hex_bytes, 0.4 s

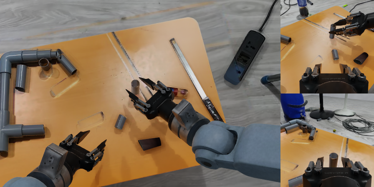R -14 1029 325, -60 50 62, 72 0 70, 47. L -111 1003 181, 35 75 56, 88 -5 -48, 48. Camera 1084, 0 96 28, 100 0 0

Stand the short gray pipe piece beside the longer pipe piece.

8047ED8028057FA8038995CB8207518B955179A88F
